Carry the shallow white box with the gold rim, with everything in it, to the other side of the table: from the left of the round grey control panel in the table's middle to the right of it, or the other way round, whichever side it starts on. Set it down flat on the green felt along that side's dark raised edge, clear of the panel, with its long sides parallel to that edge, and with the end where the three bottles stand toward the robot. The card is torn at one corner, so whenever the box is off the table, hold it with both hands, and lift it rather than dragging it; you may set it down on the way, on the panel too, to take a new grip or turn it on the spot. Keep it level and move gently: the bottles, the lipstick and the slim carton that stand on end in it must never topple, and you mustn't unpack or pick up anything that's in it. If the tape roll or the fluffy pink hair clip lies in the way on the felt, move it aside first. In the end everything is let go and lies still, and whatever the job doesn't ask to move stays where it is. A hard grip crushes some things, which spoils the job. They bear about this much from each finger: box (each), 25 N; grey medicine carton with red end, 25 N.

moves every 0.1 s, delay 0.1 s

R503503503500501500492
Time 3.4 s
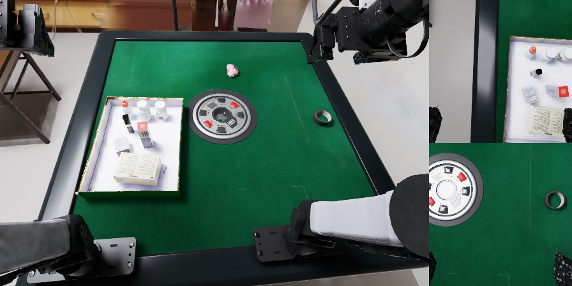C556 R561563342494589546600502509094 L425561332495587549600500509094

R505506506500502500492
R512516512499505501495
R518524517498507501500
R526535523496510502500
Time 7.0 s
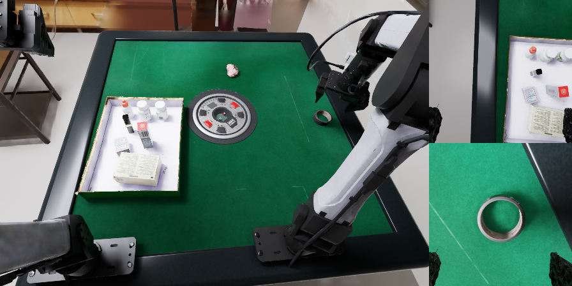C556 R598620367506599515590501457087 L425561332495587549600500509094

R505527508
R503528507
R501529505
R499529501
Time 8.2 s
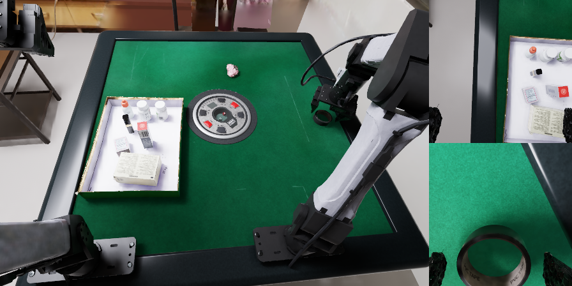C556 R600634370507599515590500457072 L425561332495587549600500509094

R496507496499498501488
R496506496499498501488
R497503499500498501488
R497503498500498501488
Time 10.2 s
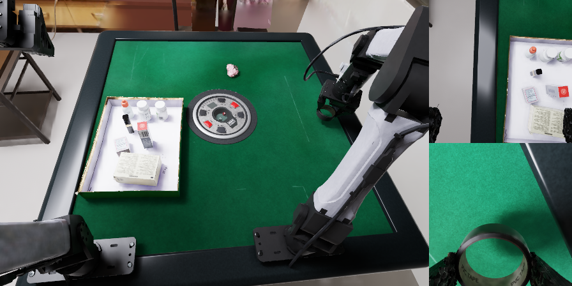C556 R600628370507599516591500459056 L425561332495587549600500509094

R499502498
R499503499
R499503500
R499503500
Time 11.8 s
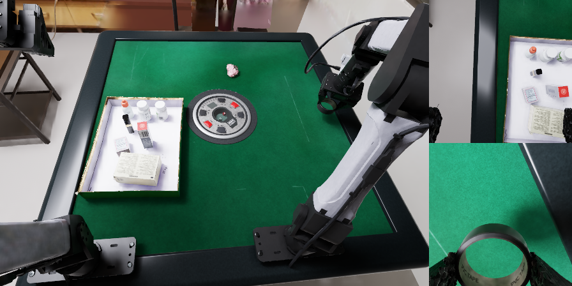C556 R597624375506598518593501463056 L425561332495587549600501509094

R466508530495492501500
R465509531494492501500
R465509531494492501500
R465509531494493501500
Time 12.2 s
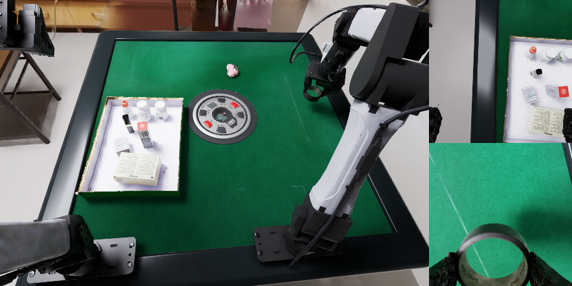C556 R587623388504598518597501474056 L425561332495587549600501509094

R467510528494494501500
R468511527495494500500
R471514524495495500500
R474517522496495500500
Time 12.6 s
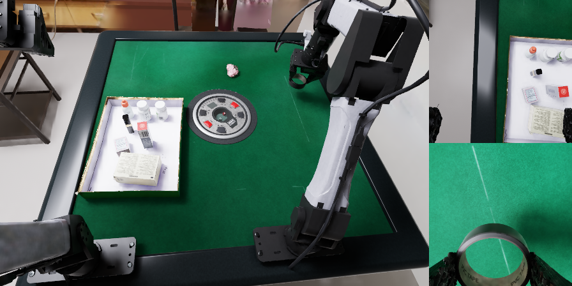C556 R577623400502598519599501483056 L425561332495587549600501509094

R481523517497497500500
R486529511497499500500
R492533504497500500500
R494533503
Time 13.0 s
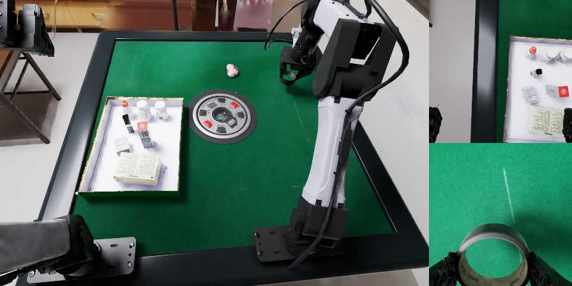C556 R573627404501598518599501487056 L425561332495587549600500509094

R495529502498501500500
R495529501
R495525501
R495523500
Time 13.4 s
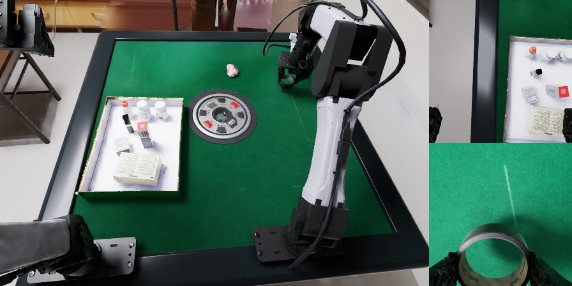C556 R573631404501598518599501487056 L425561332495587549600501509094

R494521499497501500528
R494518500498501500528
R495518500498501500518
R495519500
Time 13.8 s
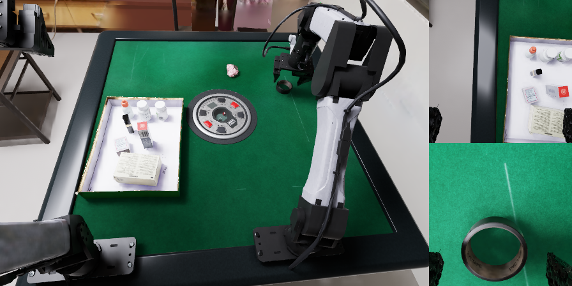C556 R573631404501598518599501487083 L425561332495587549600501509094

R494519500
R495517499
R496513499
R499506500
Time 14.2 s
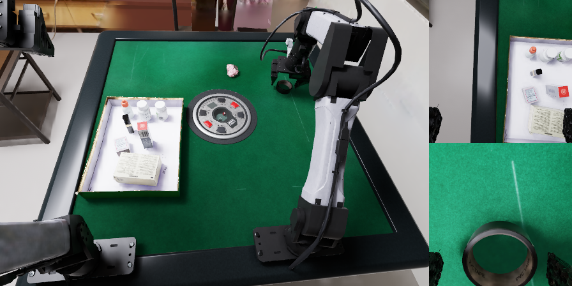C556 R571636404501599515599501487083 L425561332495587549600501509094

hold
R502498500
R502498500
R502498499
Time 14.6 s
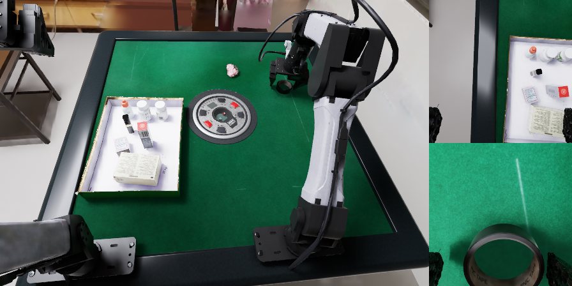C556 R571636404501599516599501486083 L425561332495587549600501509094

R502498499
R501498499
R501498500
R501498500
R501498500
R501498500
R500494498499500500500 L500501501500501501460
R500491495498500500500 L500502503500503501460
R500482495 L500505506499506502460
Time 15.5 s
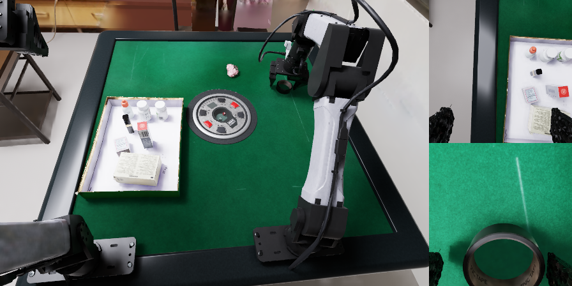C556 R571637404501599515599501486083 L425561332495587549600501509055

R500473496 L501509509498509504470
R499464498 L502513513497513505480
R497459498501500499500 L503516516496515505494
R489462488501501499500 L504519519496519506500
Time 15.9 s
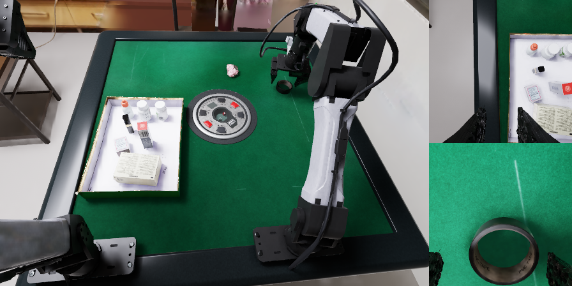C556 R571630405501599516599501486083 L424564334496589545600504501026

R481466478 L506521521496521506500
R468467464500500499494 L507524522495524506500
R460465460502500499494 L508525524495526506500
R454468453503500499488 L509527525495528505500
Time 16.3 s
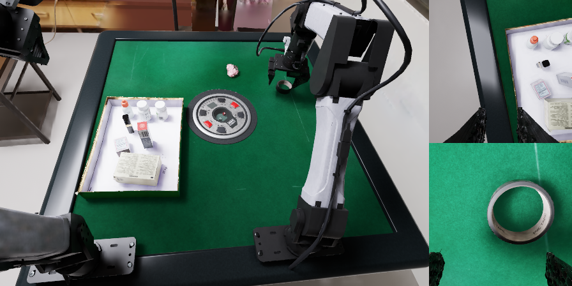C556 R563627392500600508599501486078 L424571339499592539598509482026

R451472452503500498488 L510529526495530504500
R448477446502501498488 L512530526495531503500
R446480442501501498488 L513532526495533503500
R444481438500501499488 L514531526495534502500
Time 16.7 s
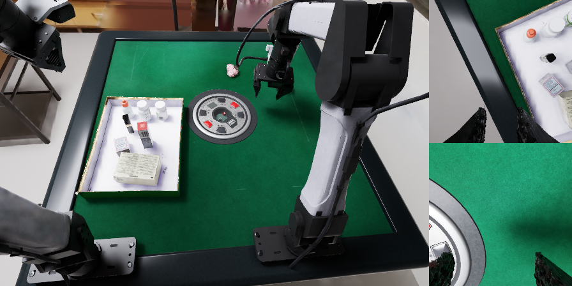C556 R545624372500600504599500490060 L425581346504595530590510457026

R444482436499502499488 L514530526496534501500
R444483436499502499488 L514528527497534500500
R444485435498503500489 L514525528498535499500
R446486435497503500494 L515523529499535498500
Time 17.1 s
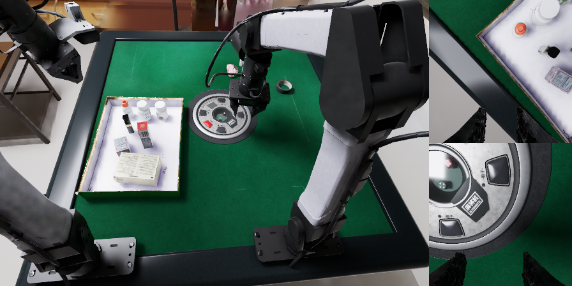C556 R525621350501600500600499494043 L427594353510598519573505432026

R449487435495503500500 L515523527499534497500
R452488435493502500500 L516524524499533496500
R456489435492502500500 L516524522499532495500
R461490439492502500500 L516523520499531495500
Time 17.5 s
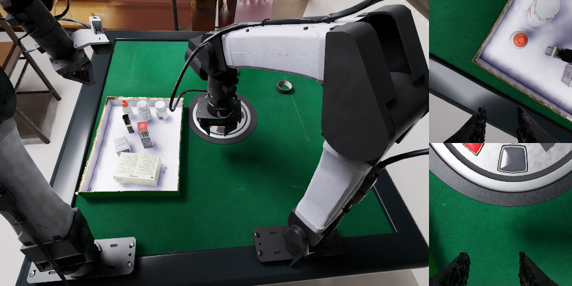C556 R506620332501600498600499499041 L429603361515598511550502413026

R464490442492502500500 L516522519499530494500
R469490449492501500500 L515521516498528494500
R472490454492501500500 L516520513497526493500
R476491463492501500500 L516518508496523493500
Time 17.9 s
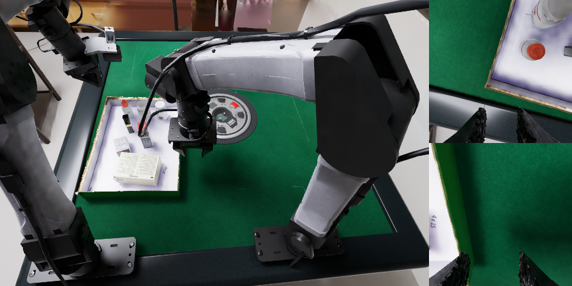C556 R493620317501600493600500502041 L429611370519598508527503404026

R478492469493500500500 L517517503495521493500
R484495475493500499500 L516514499494517493500
R489497479494499498500 L515512497494515493500
R494496485494500498500 L514509494494511493500
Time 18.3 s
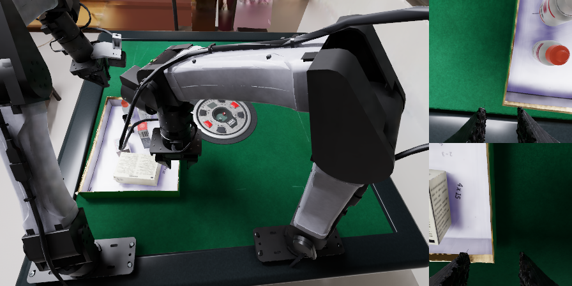C556 R486619310499599489600502504041 L430617375521598505510503401026

R498496490495500498500 L514506492494508493500
R501496492496500498500 L514503490494506494500
R502495493496500497500 L513501490494504494500
R502495493497500497500 L513501489494503494500
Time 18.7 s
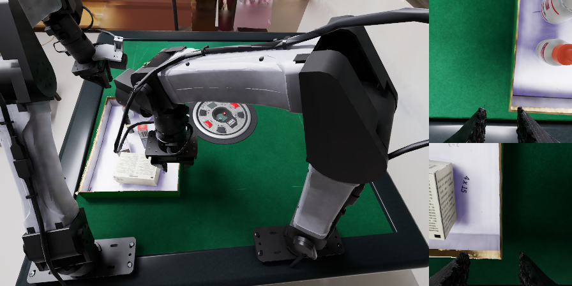C556 R485619309498599488600502504041 L431618375522598504507503400026

R502495493497500497500 L513501489494503494500
R503497493497500498500 L513502489493503494500
R503498495497500498500 L513502489493503494500
R502499497 L511502489494502495500
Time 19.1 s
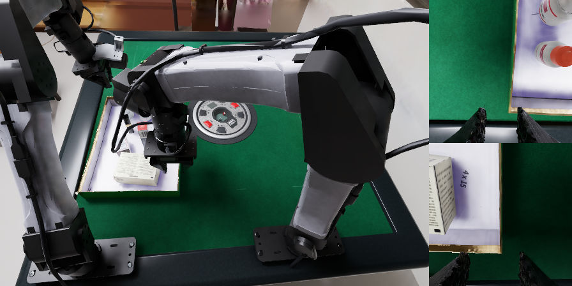C556 R486618308500599486600500504041 L432618375524597503506501400026

L508501490495502496500
L504500493497501498500
L502500496
hold
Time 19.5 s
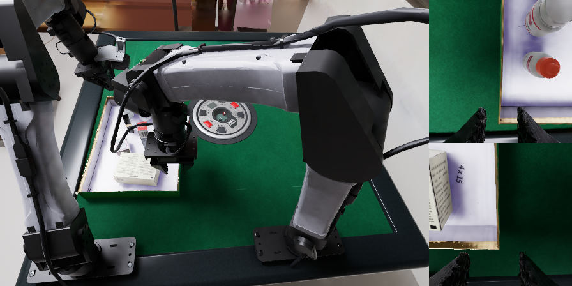C556 R486618307501599485600499504041 L434618373527596498504497400026

hold
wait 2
R499503502501499501500 L499503503
R498505504 L498505505501499501500
R497510506502499502500 L498510506
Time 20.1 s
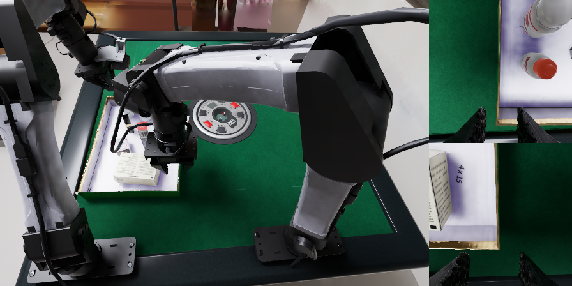C556 R486618307501599485600499504041 L434618373527596497504496400026

R496516507502499502500 L498514508503499501500
R496522507502500503500 L498519508503499501500
R498527505 L498525508503499501500
R500529504 L498528507503499501500
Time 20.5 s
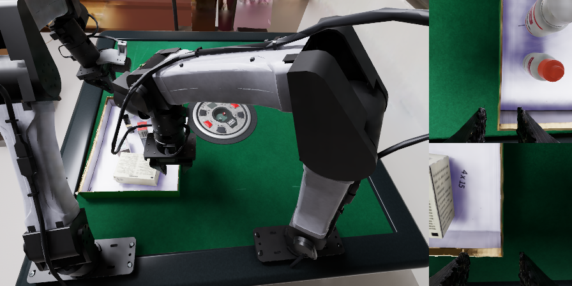C556 R485622308501599485600500504041 L434622373527596497504496400026

R498529504 L498529507503499501500
R498527504 L498527506
R499525503501499502500 L498525505
R500520503501499501495 L498521504502499501495
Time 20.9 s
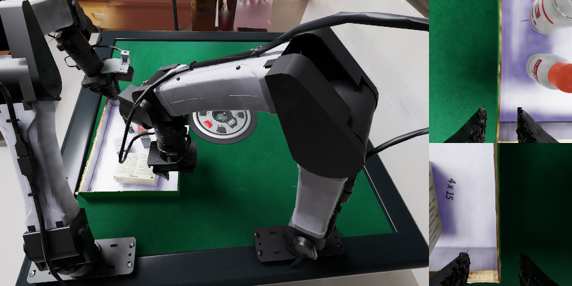C556 R486630308501599485600499504040 L435629372528596497504496400025

R501517502501499501495 L498517504501499501495
R501512502501499501491 L498512504502499501494
R502509502501499501491 L498509504
R502508502501500501491 L498507504
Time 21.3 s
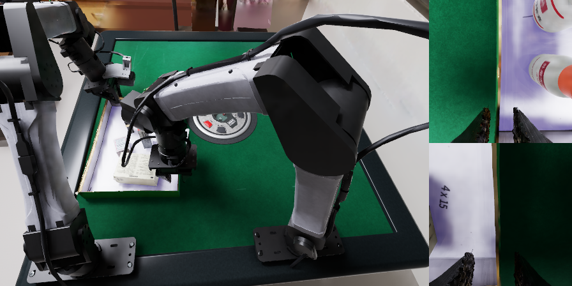C556 R486631308501599485600499504030 L435631372528596497504495400019

R502507502501500501491 L498505503
R502507502501500501491 L498505503
R502507502501499501495 L498505503
R502505502 L498504503
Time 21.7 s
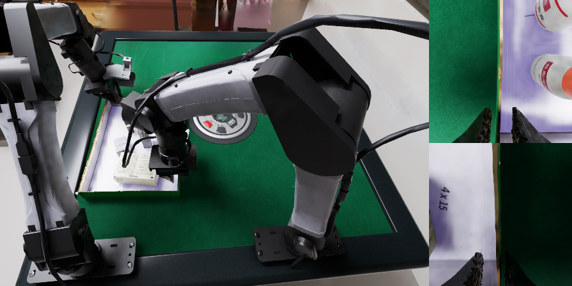C556 R486633307501599485600499504019 L435632373528596497504496400019

R500503502 L498502503
R500501502 L499500502
L499499501
hold
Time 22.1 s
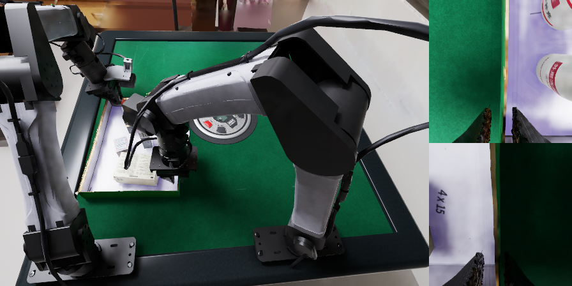C556 R486633308500599486600500504019 L434633373527596499504497400019

hold
hold
hold
hold
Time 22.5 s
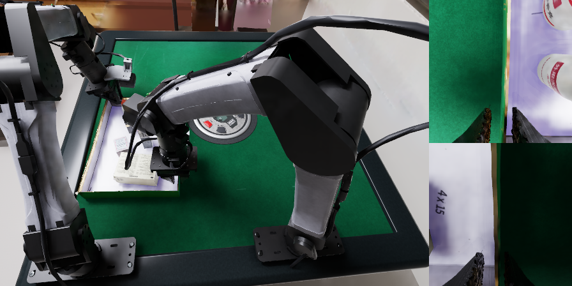C556 R486634308500599486600500505019 L434633373527596499505497400019

hold
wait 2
R500499499500501500487 L499499499500500501486
R500499499500501500487 L499499499500500501486
R500499500500501500495 L499499499500500500495
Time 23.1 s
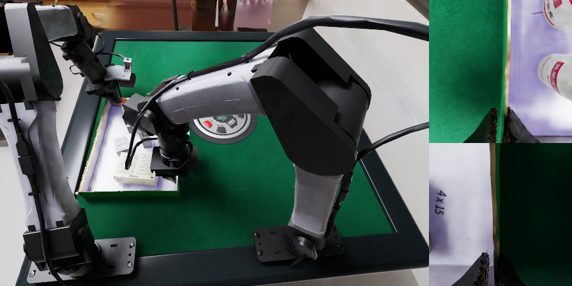C556 R486634308501599485600500505003 L434633373527596498505497400003

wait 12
R500497499500500500500 L501497499
R501495499499500499500 L501496498499500500500
R502491498 L501491497
R502486498 L500487496
R503480499499498499500 L500481497498499500500
R504475500499497499500 L500476497
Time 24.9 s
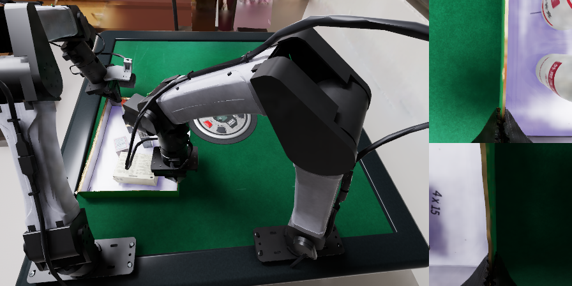C556 R486633308502599485600499504003 L434633373527596498504497400003

R509473504500493500500 L500471499499495500500
R513472508500490501500 L500469501500492500500
R520476513500486501500 L500471501501488500500
R524479517501482501500 L500470502503485501500
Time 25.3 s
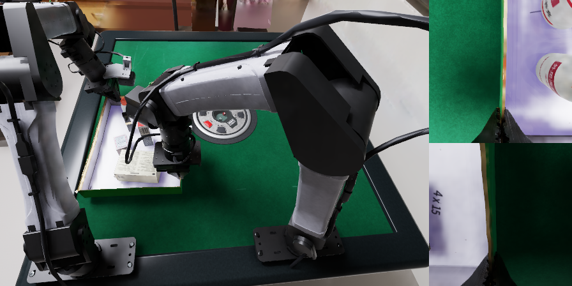C556 R489628310502599484600499509003 L434631372527596497509495401003

R530484522501478501500 L501472501504481501500
R535488525501475500500 L502477499504479500500
R540492530501472500500 L504482498504476499500
R543494533502470500500 L506485497504474499500
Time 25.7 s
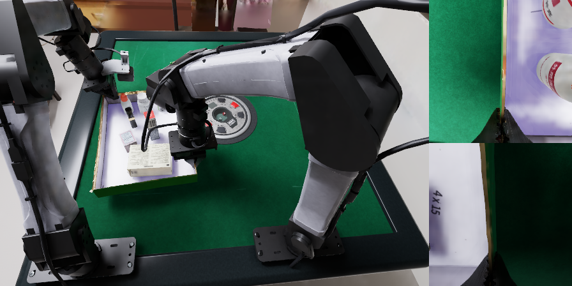C556 R501625319504598483596501528003 L434627369525597503528496404003

R545495537502467501500 L508486495504471498500
R546494540502466501500 L510485495505470499500
R546493544502464500500 L514485494505468499500
R546493547502464500500 L516485494505467499500
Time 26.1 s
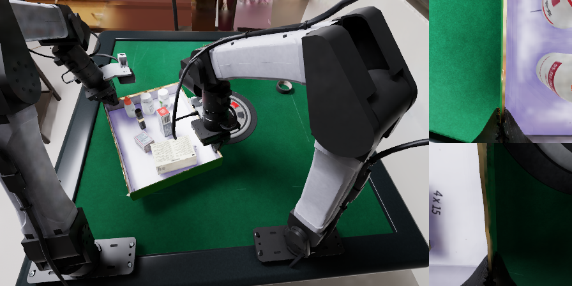C556 R514625329506599484587503550003 L437627363523597507550495413003

R543493551501463499500 L518486492506465499500
R540495554500462499500 L519487491506464500500
R537498553499461498500 L522488489506463501500
R534499552499462499500 L524488489506462501500
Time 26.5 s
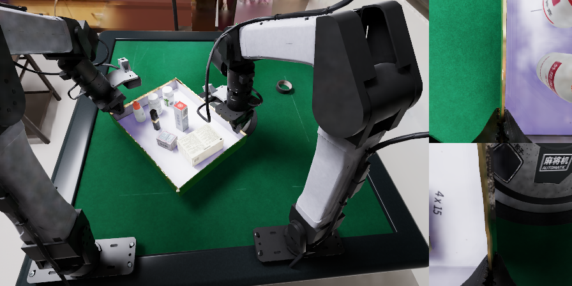C556 R527624346509599488568502574003 L444626354519597513574495433003

R531498551499462499500 L528489487506462501500
R528498551498463499500 L529490487506462501500
R524499549498464499500 L532491486505462501500
R521499548498465499500 L533492486505462502500
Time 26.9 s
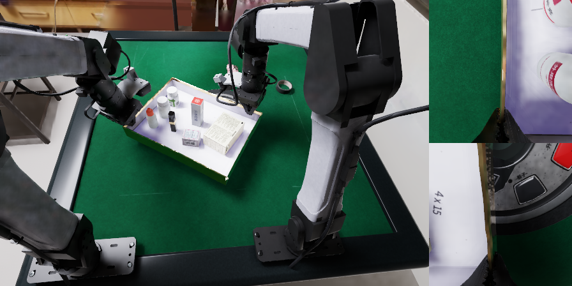C556 R537623362512599493541502591003 L455625344512598518592496460003

R518499543498467499500 L535493486505463502500
R515499541497468498500 L536493486505464502500
R512500537497470498500 L536494487505466502500
R510502534497471498500 L536495488505468502500
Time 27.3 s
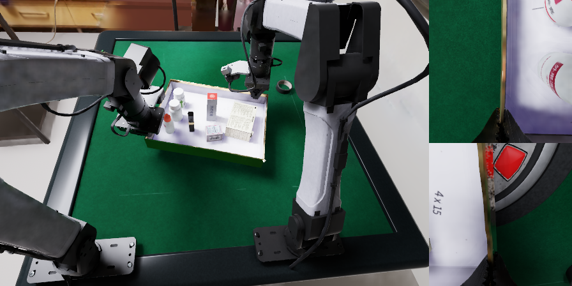C556 R542623378513599498512500599004 L469625336504598521599498489003

R509506527497474498500 L535498489505471502500
R508509524497476498500 L535500490504473501500
R507512521497479498500 L533503494503477501500
R507514520497481498500 L532505497503480502500
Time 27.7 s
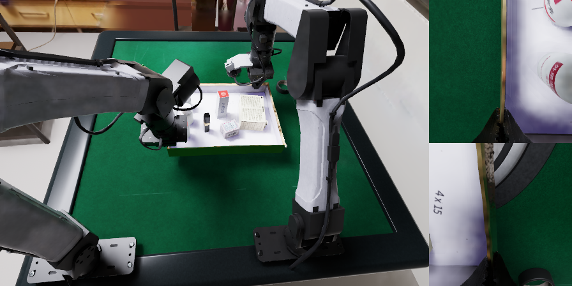C556 R543624387512599501489500599004 L482626330499597524599498512003

R508512517498484498500 L529503501503484502500
R507511514498487498500 L525502501503487503500
R506509510498491498500 L518500504502491503500
R505509508499494498500 L513499505502495503500
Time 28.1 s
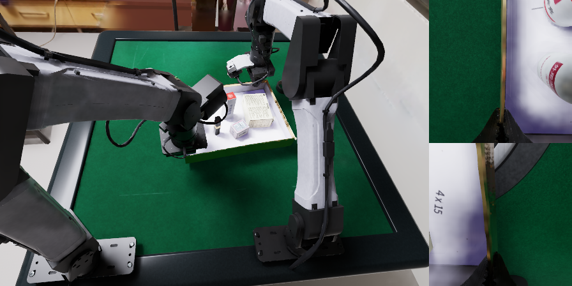C556 R545626392512599503477500597004 L490629327496597524597498524003

R504508504498496498500 L507498506502497503500
R504506502498498498500 L504496507502499503500
R504506502499498498500 L503496508502499503500
R504506502 L503496508502499504500
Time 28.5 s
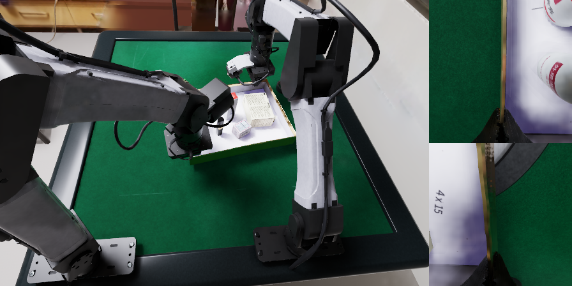C556 R545626392512599503475500597004 L491629327496597524597498526003

R504506502 L503496508502500504500
R504506502 L502496508502500504500
R503504501 L501497507502500503500
R501501501 L501497507
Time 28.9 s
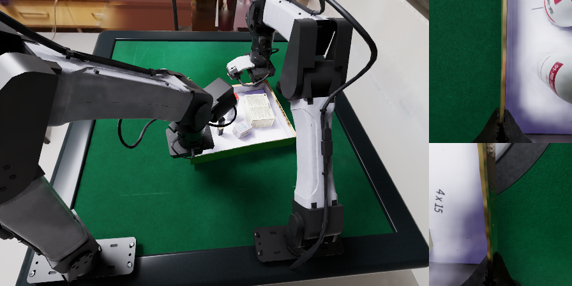C556 R545628393512599502474501597004 L492629327494597523597500526003

L501497506
L500498505
R501501498 L500499503
R501502498 L500499503
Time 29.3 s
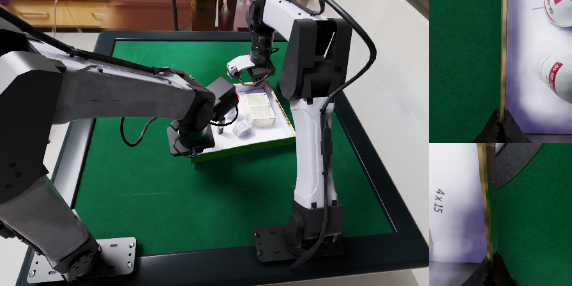C556 R546628394513599503474500597004 L492628328492597524597501526003

R501502498 L500499503
R501502498 L500499503
R501501498 L500499503
R501501498 L500499503
R501501498 L500499502
R501501498 L501499502
R501501498 L501499502
R501501498 L501499502
R501501498 L501499502
R501501498 L501499502
R501501498
R501503499 L501501502
R501505500 L501503502501500499500
R500507500 L501506502
R500509500 L501508501
R500509500 L501510501
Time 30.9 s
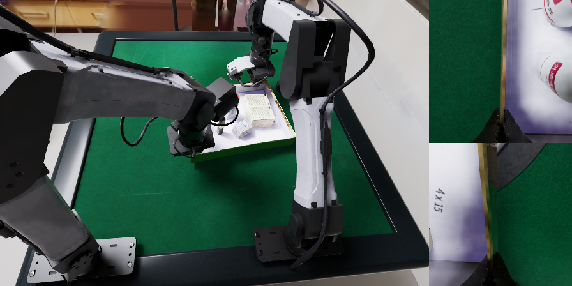C556 R546629394514599503474501597004 L492629328492597524597501525003

R500510499 L501511500
R499510498 L500511499
R498508497 L499510498
R498505498 L499509499
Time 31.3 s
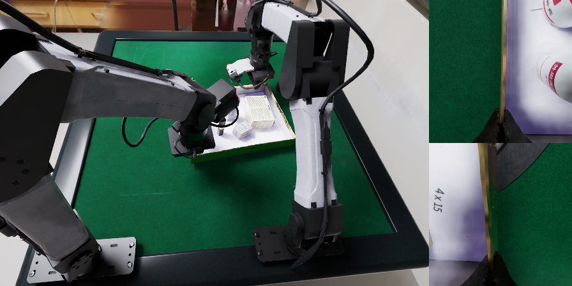C556 R546631393515599502474502597004 L492630328492597524597502525003

R498503499 L499507499
R498501500 L500506499
R497500500 L500506499
R497502500 L500508499
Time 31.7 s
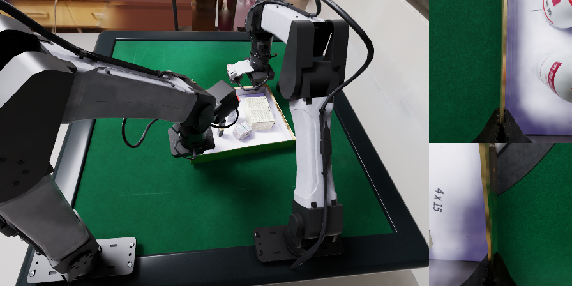C556 R547632393515599502474502597004 L492630328492597525597502525003

R497503499 L499508499
R497502499 L499506498
R497500499 L499504498
R497500499 L499504498
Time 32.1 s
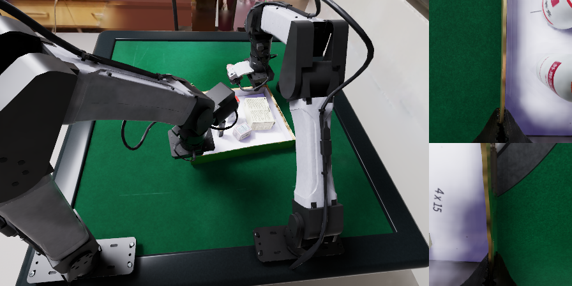C556 R547632393515599502474502597004 L492631329493596526597501525003

R497500499 L500504498
R497500499 L500504498
R497500499 L500504498
R497500499 L500503498
R497500499 L500502498
